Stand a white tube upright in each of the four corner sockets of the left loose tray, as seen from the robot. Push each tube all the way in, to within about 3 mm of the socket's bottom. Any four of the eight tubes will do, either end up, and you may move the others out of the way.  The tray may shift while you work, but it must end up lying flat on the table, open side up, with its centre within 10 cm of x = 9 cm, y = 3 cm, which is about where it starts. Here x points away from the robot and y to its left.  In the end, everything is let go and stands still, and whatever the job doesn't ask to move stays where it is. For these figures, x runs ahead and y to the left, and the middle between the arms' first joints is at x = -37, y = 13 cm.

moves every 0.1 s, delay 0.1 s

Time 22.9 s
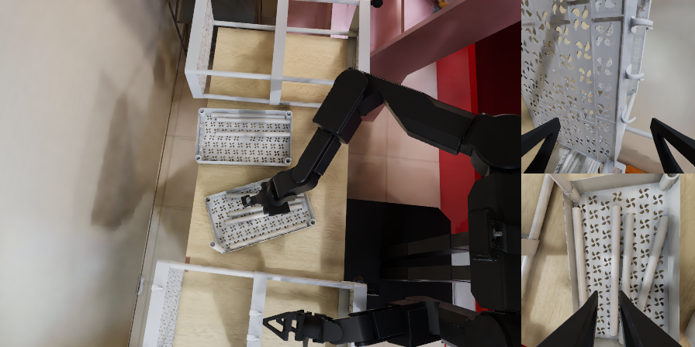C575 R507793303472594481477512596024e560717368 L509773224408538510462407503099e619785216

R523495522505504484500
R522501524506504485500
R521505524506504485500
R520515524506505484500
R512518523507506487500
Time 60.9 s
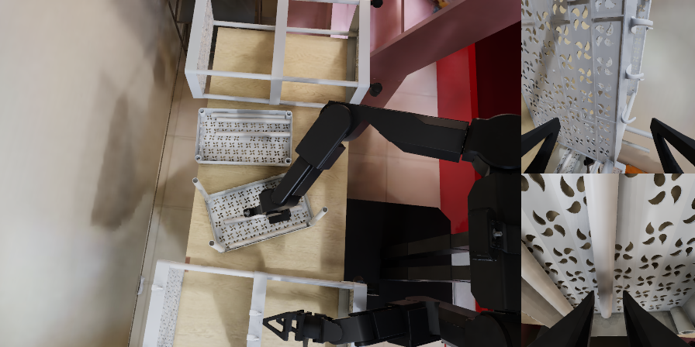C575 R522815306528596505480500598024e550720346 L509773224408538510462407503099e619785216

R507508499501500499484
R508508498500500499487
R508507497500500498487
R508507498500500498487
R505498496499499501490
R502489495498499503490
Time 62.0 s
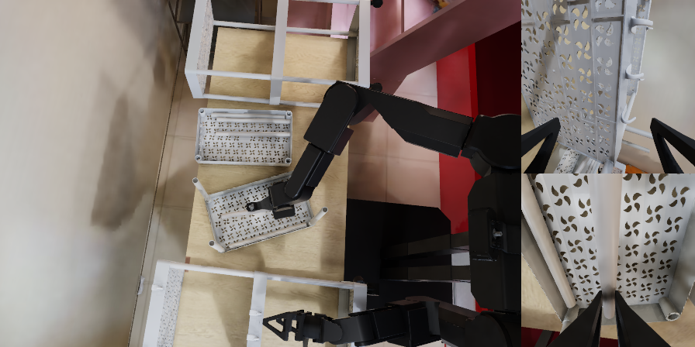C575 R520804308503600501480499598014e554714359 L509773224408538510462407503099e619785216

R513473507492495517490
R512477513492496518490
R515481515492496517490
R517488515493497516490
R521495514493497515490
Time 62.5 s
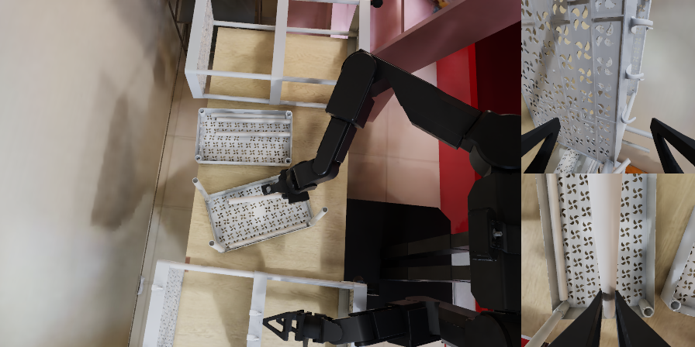C575 R520791316464593489474501597014e568711379 L509773224408538510462407503099e619785216

R522498514493497514490
R520496516493497515490
R517495517493498516490
R518497518493498515490
R518499518493498515490
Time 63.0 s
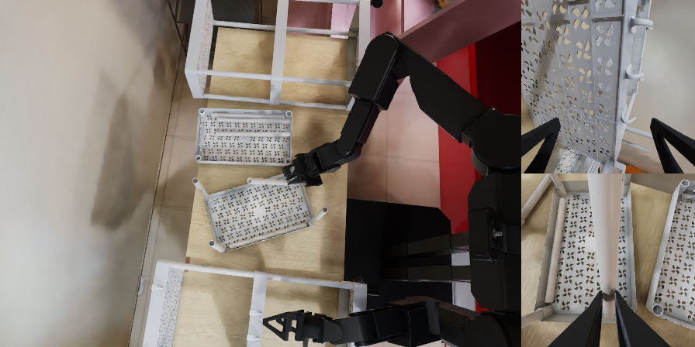C575 R524788324439577479469502595014e582713391 L509773224408538510462407503099e619785216

R516498520494499516490
R516499520494499516490
R515500518494499516490
R512503519495500515490
R510504518496500515490
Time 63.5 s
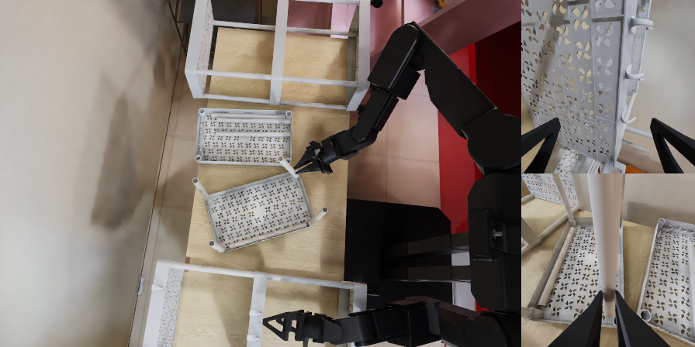C575 R530785331418546467464503593014e597716399 L509773224408538510462407503099e619785216

R506506518497500513490
R505509515498501511490
R502512511500502506490
R502515506500501501490
R501510503
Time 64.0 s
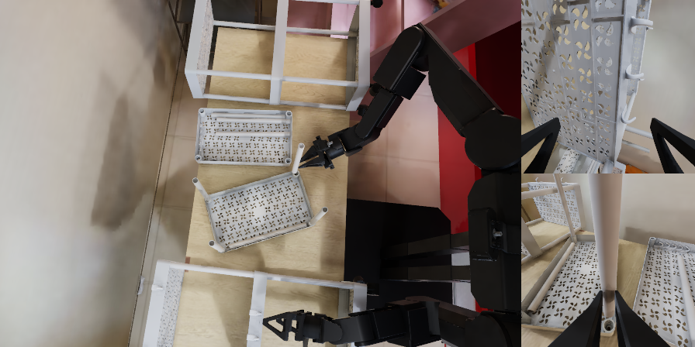C575 R531787337411529465464500593014e601719400 L509773224408538510462407503099e619785216

R502510500
R502510499
R502512499
R502510500
R503509500
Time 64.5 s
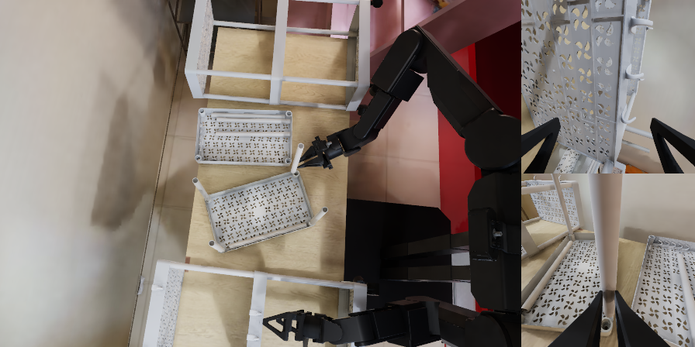C575 R531789337411529465464500593014e601720399 L509773224408538510462407503099e619785216

R503508500
R503508499
R504506498
R504505499
R504505499
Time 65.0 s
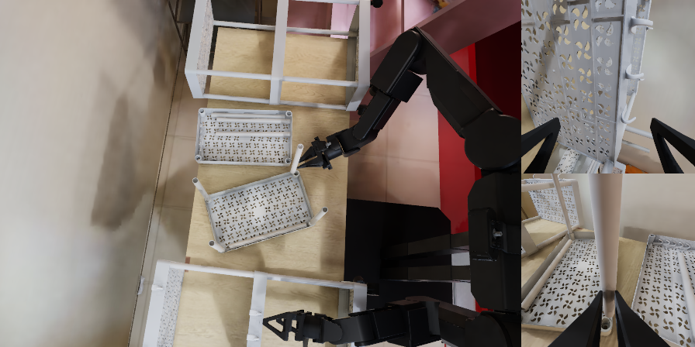C575 R531790337411529465464500593012e601721399 L509773224408538510462407503099e619785216

R504505499500500499491
R504505499
R502503499
R500500500
hold
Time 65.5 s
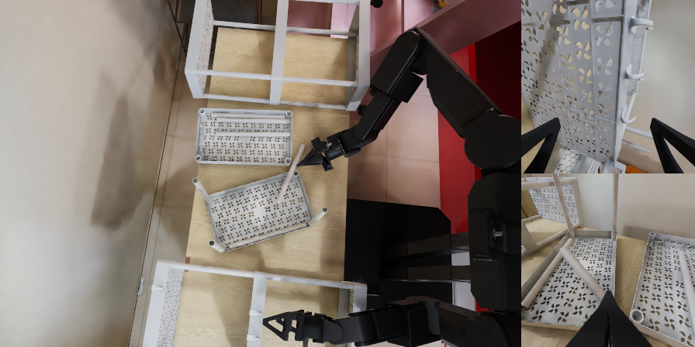C575 R531791337411530465464500593000e601721399 L509773224408538510462407503099e619785216

hold
hold
hold
hold
hold
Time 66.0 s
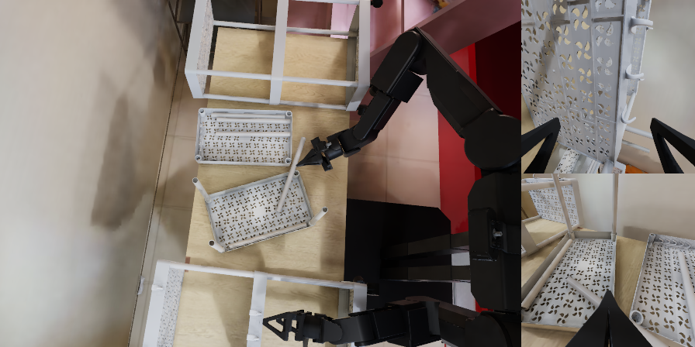C575 R531791337411529465464500593000e601721399 L509773224408538510462407503099e619785216

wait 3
R500500501503499498531
R500499502506498495531
R500494502508496493523
R498488503510494492500
R498486504511494491500
R499488503510494491500
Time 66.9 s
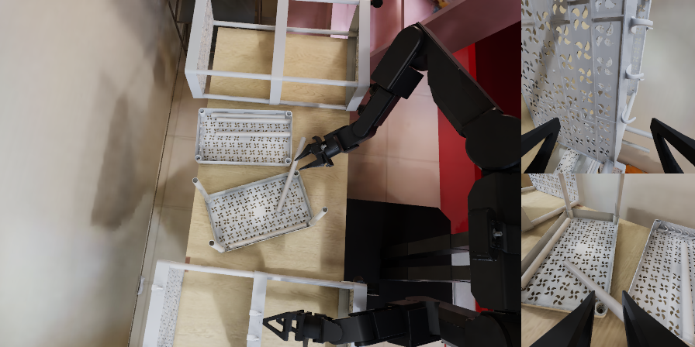C575 R532793339420550467457491590030e600716400 L509773224408538510462407503099e619785216

R500489500510494491500
R500490502511494491500
R500489501510494491500
R500490503510494491500
R500491503511494491500
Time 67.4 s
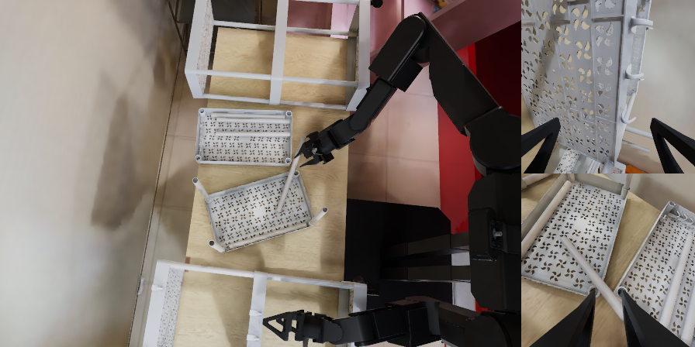C575 R532792341436572472445484582030e597708401 L509773224408538510462407503099e619785216

R499492503511494491500
R499492500510493491500
R498493502511494491500
R496494500511494491500
R495495500511493491500
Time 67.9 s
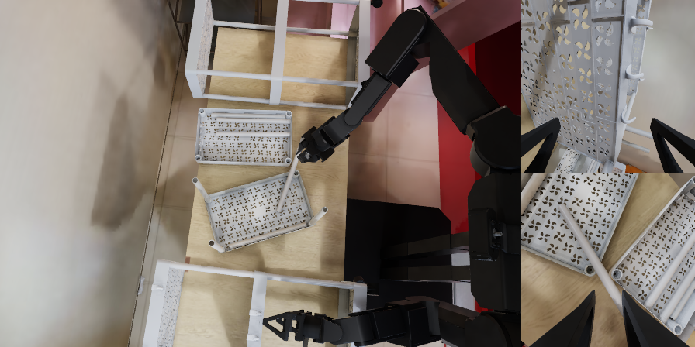C575 R535792344456588483434481572030e593702400 L509773224408538510462407503099e619785216

R494497504512494491500
R493498507512495491500
R494498506511495491500
R493498507512495491500
R494498507512495490500
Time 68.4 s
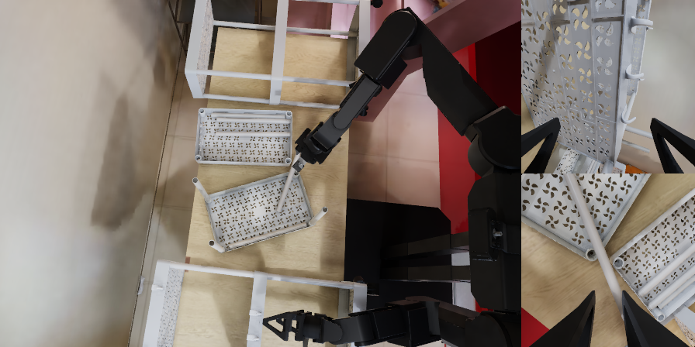C575 R535792346475597499422481560030e585699395 L509773224408538510462407503099e619785216

R494499505512495490500e483498488
R494499506512495491500e484500488
R493499505510496491500
R495501505511496490500
R494500505512496491500
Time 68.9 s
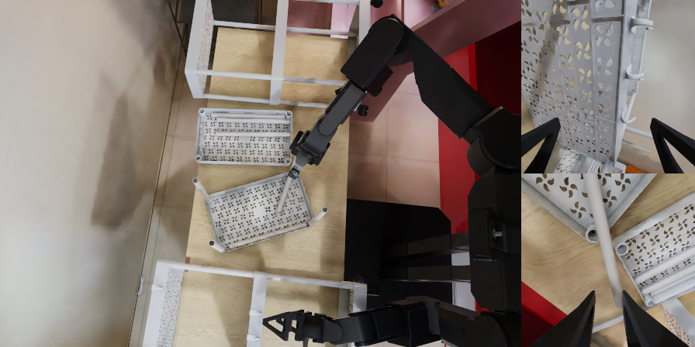C575 R536794349495598518413487548030e576698389 L509773224408538510462407503099e619785216

R493500507512495491500
R494500507512495490500e481502483
R494500508512496490500e482503482
R495503505511497490500
R495503503510497492500
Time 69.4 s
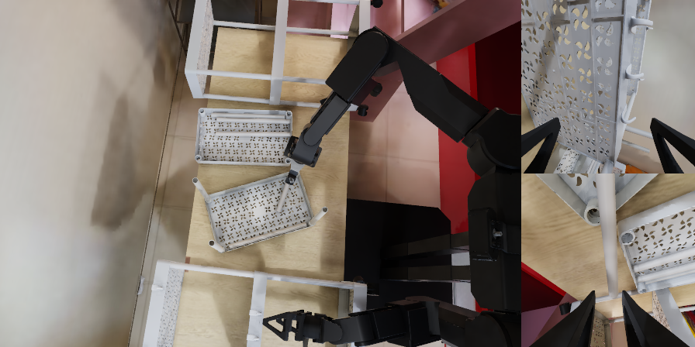C575 R535794352511591539407495537030e567699381 L509773224408538510462407503099e619785216

R497503504508497493500
R499502505505499495500
R499501505504500497500
R500500502
hold
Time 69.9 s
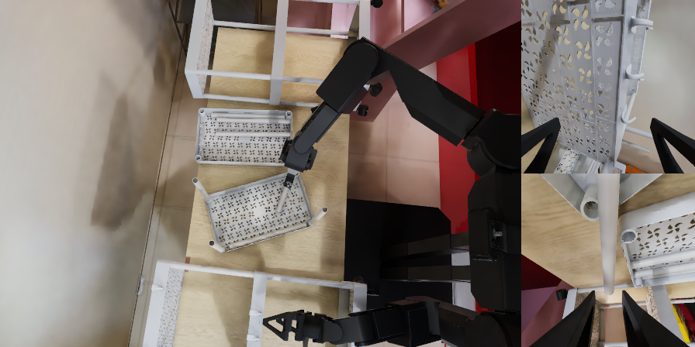C575 R535796353516587547406499533030e563700376 L509773224408538510462407503099e619785216

hold
hold
hold
hold
hold
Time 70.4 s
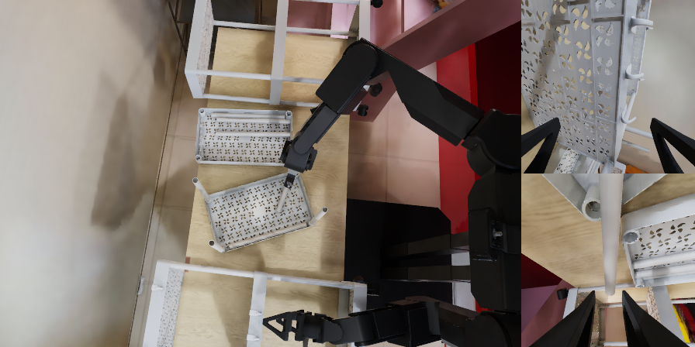C575 R535796353517586547406500534030e562701375 L509773224408538510462407503099e619785216

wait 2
R498507502
R497515504500499501500
R497518504
R503522503
R504520501
